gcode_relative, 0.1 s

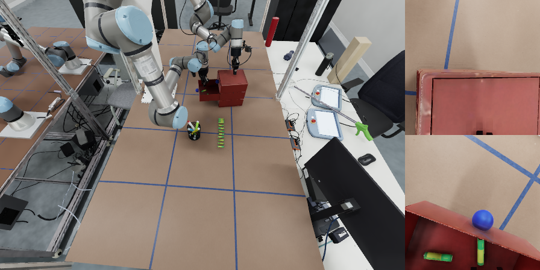R 370 -48 151, 3 10 -99, -51 86 7, 26. L 596 -12 232, 6 -42 -90, 14 -89 43, 8. Camera 431 -1133 1009, -4 58 -82, 100 6 0

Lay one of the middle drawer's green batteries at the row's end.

T1 G91 G1 X-0.1 Y-0.1 Z-5.9
T2 G91 G1 X0.0 Y0.0 Z0.0 A0.0 B0.0 C0.0 S7.6
